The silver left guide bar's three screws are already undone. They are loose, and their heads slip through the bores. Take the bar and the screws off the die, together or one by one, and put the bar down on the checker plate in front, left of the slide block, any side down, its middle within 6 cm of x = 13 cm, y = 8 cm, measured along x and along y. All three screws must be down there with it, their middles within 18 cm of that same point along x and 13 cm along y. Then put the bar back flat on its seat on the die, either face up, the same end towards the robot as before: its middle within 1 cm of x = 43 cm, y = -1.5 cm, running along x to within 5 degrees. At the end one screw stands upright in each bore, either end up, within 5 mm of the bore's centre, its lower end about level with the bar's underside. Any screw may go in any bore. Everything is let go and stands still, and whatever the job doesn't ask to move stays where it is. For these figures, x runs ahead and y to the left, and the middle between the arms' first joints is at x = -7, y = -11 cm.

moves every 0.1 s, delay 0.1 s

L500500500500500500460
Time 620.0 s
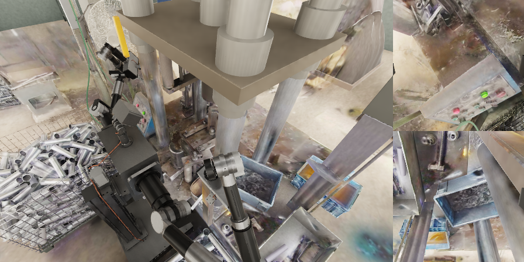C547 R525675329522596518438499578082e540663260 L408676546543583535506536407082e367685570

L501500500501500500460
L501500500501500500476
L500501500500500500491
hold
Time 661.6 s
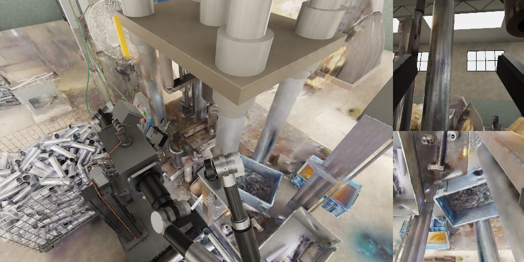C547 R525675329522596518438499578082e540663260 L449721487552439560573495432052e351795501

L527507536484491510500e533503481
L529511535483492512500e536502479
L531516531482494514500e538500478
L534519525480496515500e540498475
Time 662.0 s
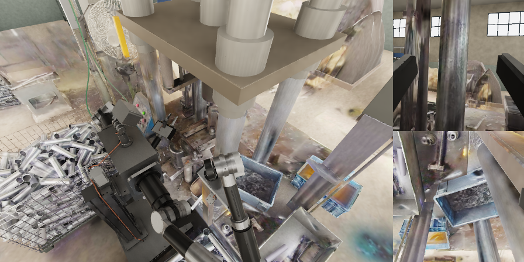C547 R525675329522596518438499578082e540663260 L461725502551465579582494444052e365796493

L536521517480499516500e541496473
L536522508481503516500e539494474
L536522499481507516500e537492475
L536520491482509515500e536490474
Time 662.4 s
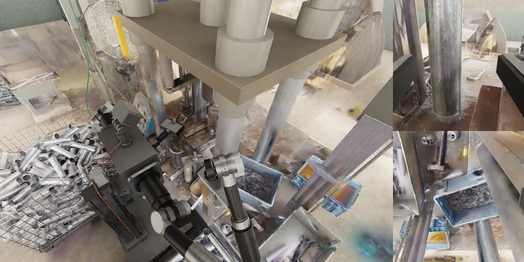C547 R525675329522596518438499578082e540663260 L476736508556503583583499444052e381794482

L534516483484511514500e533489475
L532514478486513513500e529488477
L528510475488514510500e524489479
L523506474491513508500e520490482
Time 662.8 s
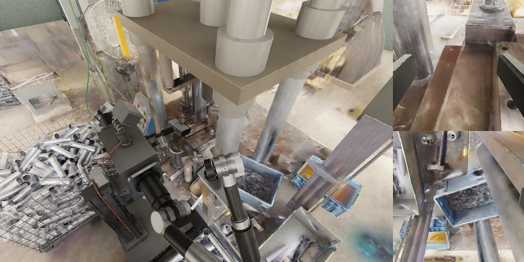C547 R525675329522596518438499578082e540663260 L491744501565533568572502430052e394790473

L518503477493511506500e517491485
L513501482495508504500e513493489
L507500489497505503500e508495493
L503500496e503498497
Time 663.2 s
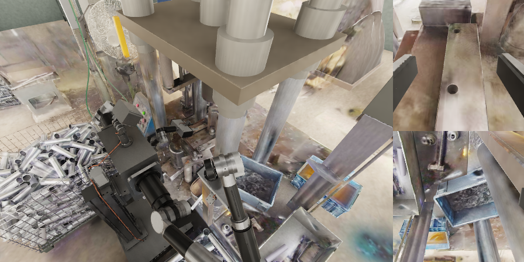C547 R525675329522596518438499578082e540663260 L497745492571545554561500421052e400787467

hold
hold
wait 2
L502511501499500501500e494503502
L505532503497502503500e483509506
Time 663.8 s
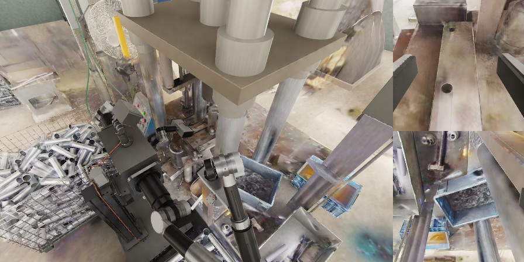C547 R525675329522596518438499578082e540663260 L498745491571546553560500420052e401787467

L504536504497502504500e481510507
L500520504e490505503
L500505501
hold
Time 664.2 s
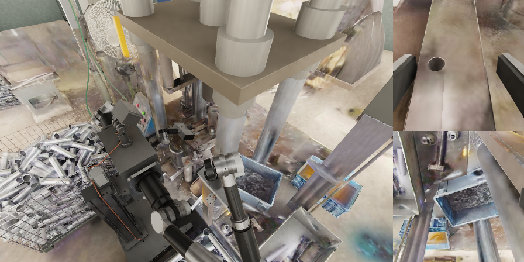C547 R525675329522596518438499578082e540663260 L499756492570550550558500419052e396789468

hold
hold
L500500500500500500460
L500500501500500500460
L500500500500500500463
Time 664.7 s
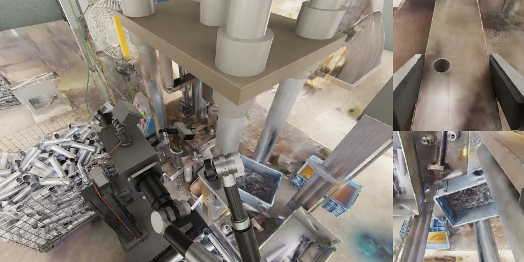C547 R525675329522596518438499578082e540663260 L499756493570550550558499419038e396789468

L500500500500500500462
L500500500500500500462
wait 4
L500486501503500497490e502499503
L501461501507500490490e506498508
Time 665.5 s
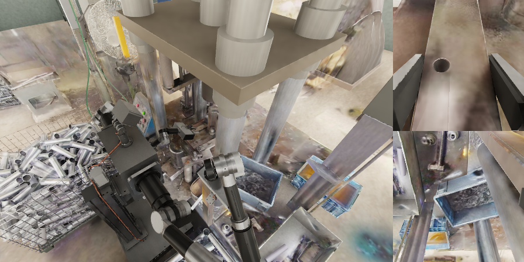C547 R525675329522596518438499578082e540663260 L499755493570550551559500419038e396789468

L501456500508501489490e507497509
L500476499504501494490e504498505
L500494499
L500498500
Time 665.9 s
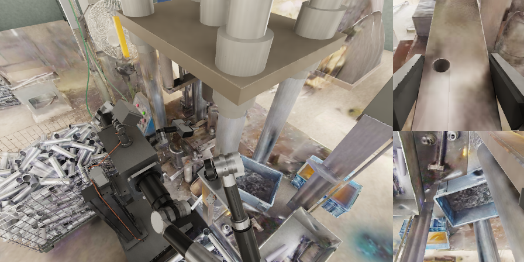C547 R525675329522596518438499578082e540663260 L499745493575539554558500419038e397789471

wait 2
L498499503501498499490e498501502
L492498510503495496490e492504507
L485496518505492493490e483508514
L478493524507489489490e476511521
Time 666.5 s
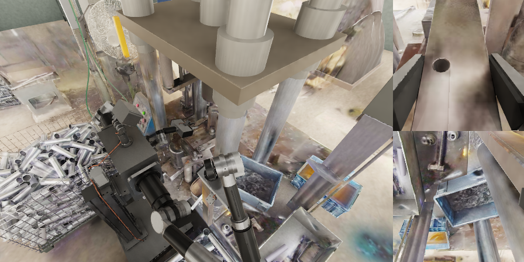C547 R525675329522596518438499578082e540663260 L497743496574534558562500422038e395790473

L471490525510488486490e468512527
L466487520512490484490e461512530
L463484513514492482490e455511532
L460482504515496481490e451508533
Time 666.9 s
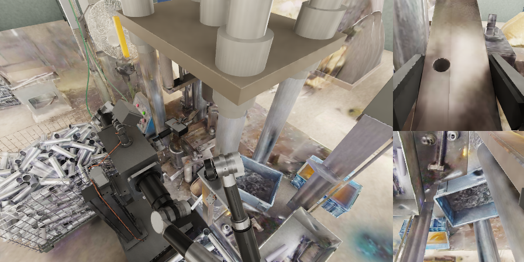C547 R525675329522596518438499578082e540663260 L484738505568508573574494432038e381794484

L460483492515500481490e448505533
L461485482515504482490e448501532
L464488474515508484490e449497530
L467492469514510487490e452494527
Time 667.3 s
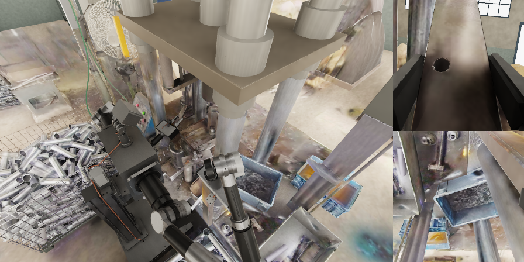C547 R525675329522596518438499578082e540663260 L468730500567472569569488428038e360796497

L470496467512511490490e457493523
L475499470509511493490e464492519
L481501477506509496490e474493513
L489502487504505498490e485496508
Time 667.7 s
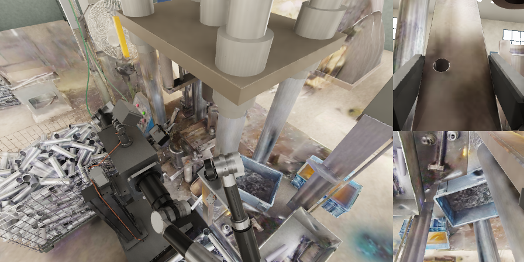C547 R525675329522596518438499578082e540663260 L457728487571453552555491417038e344793506

L496501495e495498503
hold
hold
hold
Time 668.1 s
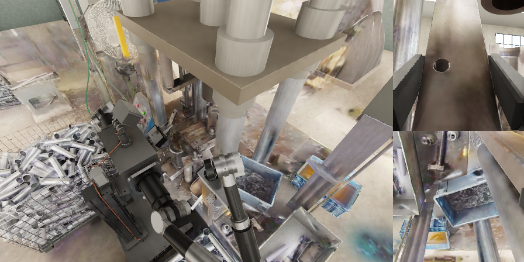C547 R525675329522596518438499578082e540663260 L455728484572451548552492415038e340792507

hold
L498508501498499502490e495501495
L493529503492497508490e482503482
L485557503485494516490e465504466
L473581498480492523490e451501453
L459595490478491528490e441494445
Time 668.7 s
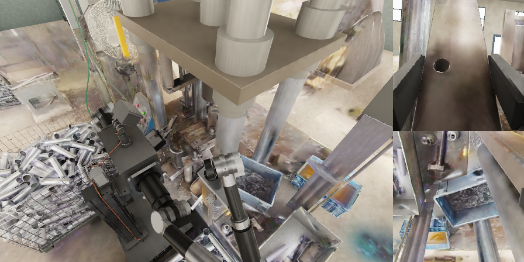C547 R525675329522596518438499578082e540663260 L450745486575471560559489420038e330793497

L447597480477491531490e439486442
L439590471478492531490e441479443
L437575467481493528490e448475450
L445554469486495523490e461476461
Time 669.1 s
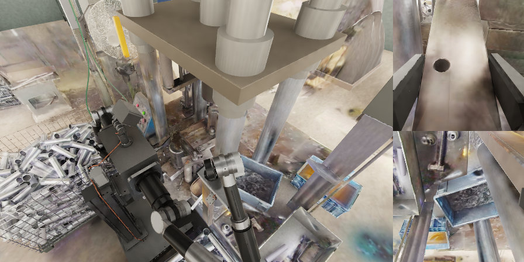C547 R525675329522596518438499578082e540663260 L427784476567524570573494432038e308787475

L465530479491498514490e476484477
L487511491496499505490e491493491
L497502498
hold
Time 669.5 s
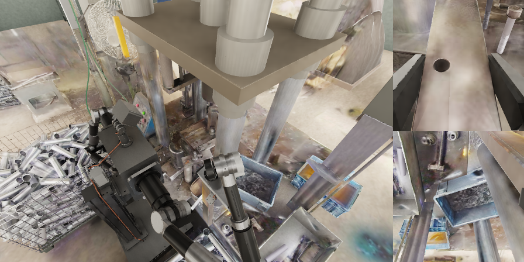C547 R525675329522596518438499578082e540663260 L415795469559543569576500435038e299782466

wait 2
L500510500499500502490e500500501
L500530500496500506490e501501501
L500534500495500506490e501501502
L500516501498500503490e500500501
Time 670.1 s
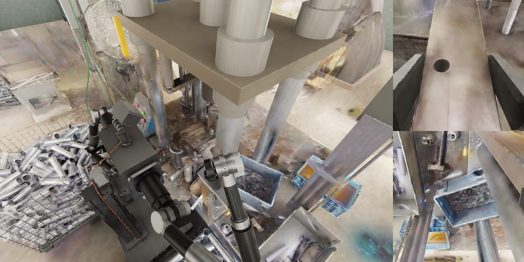C547 R525675329522596518438499578082e540663260 L415802469557548567576501435038e299782466

L500503501
L499502499
L499502499
L499502500
L500502500
L500502499
L499502499
L499502500
L500502500499500500515
L500502499499500500515
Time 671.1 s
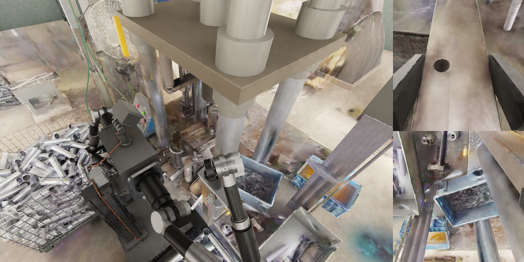C547 R525675329522596518438499578082e540663260 L415802469556549567576501435039e299782466

L499503499500500501513
hold
hold
hold
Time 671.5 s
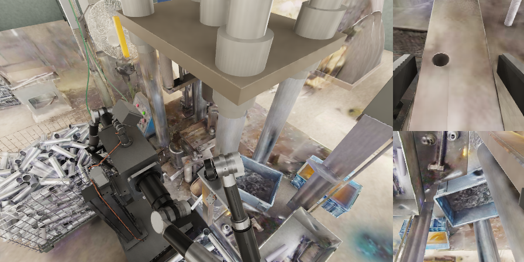C547 R525675329522596518438499578082e540663260 L415803469556549567576501435052e299782466

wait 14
L500500501500500500460
L500500500500500500460
L500500500500500500463
L500500500499500500463
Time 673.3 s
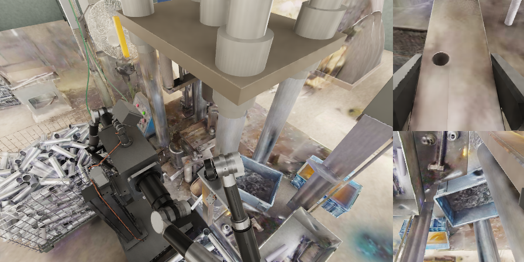C547 R525675329522596518438499578082e540663260 L415804469556549567576501435038e299782466

L500500500500500500462
hold
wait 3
L501489500501500498490e500500500
L501470500504500494490e499499499
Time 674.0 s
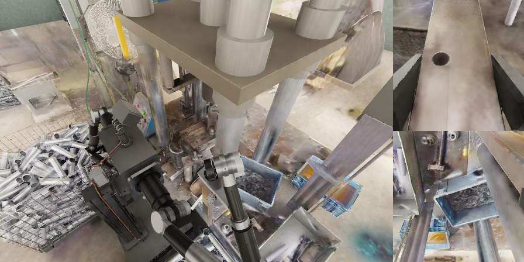C547 R525675329522596518438499578082e540663260 L415803469556549567576502435038e299782466

L500466500505500493490e499499499
L500482500502500496490e500500500
L500496500
hold
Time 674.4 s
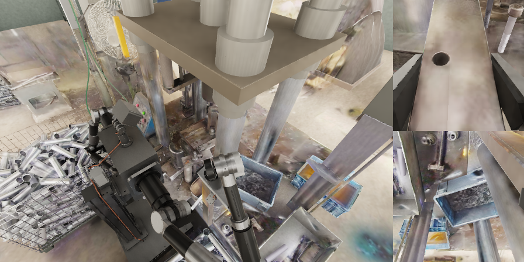C547 R525675329522596518438499578082e540663260 L414795469559543569576500435038e299782466

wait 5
L507494504502500498490e505504503
L526477515507502490490e517512515
L547454527513504480490e532520531
L559432533517505473490e547525544
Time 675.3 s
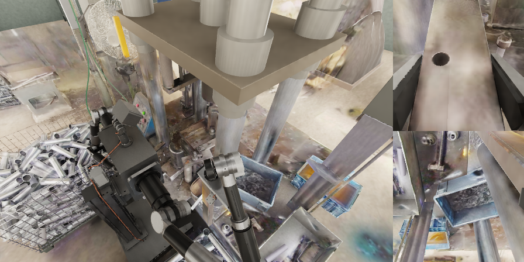C547 R525675329522596518438499578082e540663260 L422788473564531570574497433038e304785471

L561414531521506469490e558524553
L555403524523508468490e562517557
L544402515524508470490e560509557
L531411506522507473490e556502551
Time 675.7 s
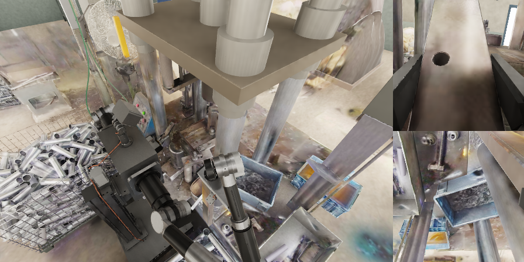C547 R525675329522596518438499578082e540663260 L446752485574479564563488423038e325793491

L519430500517506480490e544497540
L510458499511503488490e527497525
L503483500504501495490e511498510
L501497500
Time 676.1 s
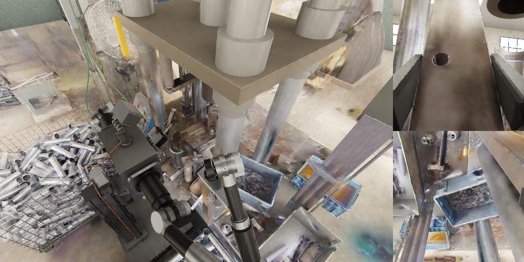C547 R525675329522596518438499578082e540663260 L454727485569449551554490416038e341793506

hold
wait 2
L502500504499499501490e502501499
L508500511498496503490e510503495
L515501521495492505490e521505489
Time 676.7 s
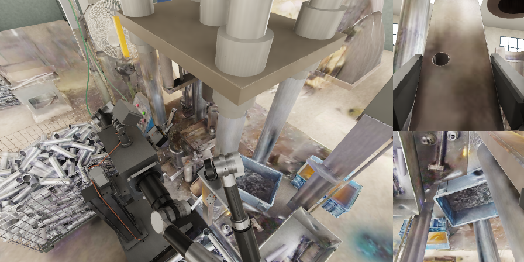C547 R525675329522596518438499578082e540663260 L455727486569450552555490417038e343793506

L522502528492490507490e531507484
L528505532489489510490e539507479
L533509532487489513490e545506475
L536512528486492516490e549503472
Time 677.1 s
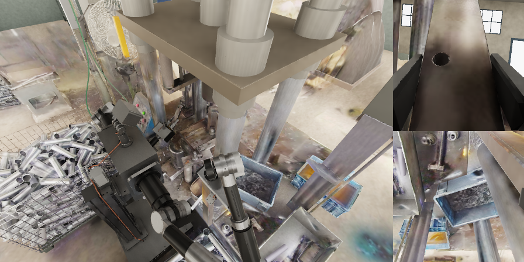C547 R525675329522596518438499578082e540663260 L465730499566468568569489429038e356795499

L539515520484496518490e550500470
L541518510484499519490e551496467
L541518499485503519490e549493467
L540516489485508518490e546490468
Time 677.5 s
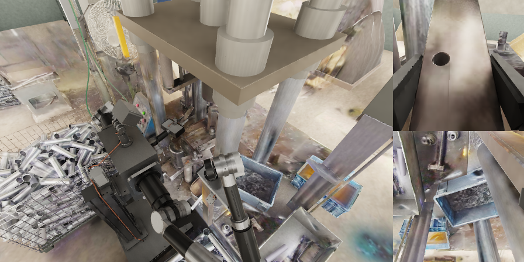C547 R525675329522596518438499578082e540663260 L481738506566503575575495434038e377795486

L537513480487511517490e541488470
L532509475490512514490e535487473
L526505474492512511490e528488477
L519502478494510508490e521490483
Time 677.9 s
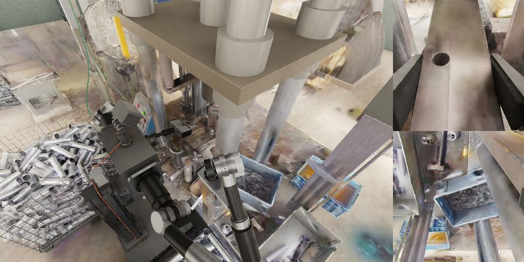C547 R525675329522596518438499578082e540663260 L496744497572532561564501423038e392791475

L511500486496506504490e512494490
L505499495499503501490e504498496
hold
hold
